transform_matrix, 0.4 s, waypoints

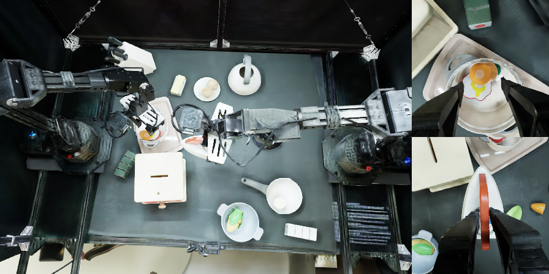R -24 37 228, 6 45 -89, 99 -15 0, 10. L 51 242 80, -33 14 -93, 57 82 -9, 48. Camera -243 23 980, 29 2 -96, 4 -100 0
right matrix: 0.131 0.989 0.065 -0.024 0.880 -0.146 0.452 0.037 0.456 -0.002 -0.890 0.228; gripper: 0.010
left matrix: -0.750 0.571 -0.333 0.051 0.562 0.816 0.135 0.242 0.349 -0.086 -0.933 0.080; gripper: 0.048

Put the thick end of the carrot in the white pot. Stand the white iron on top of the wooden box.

right matrix: -0.073 0.996 -0.043 -0.098 0.856 0.085 0.509 0.143 0.511 0.000 -0.860 0.225; gripper: 0.000
left matrix: -0.753 0.569 -0.330 0.054 0.560 0.818 0.130 0.239 0.344 -0.087 -0.935 0.082
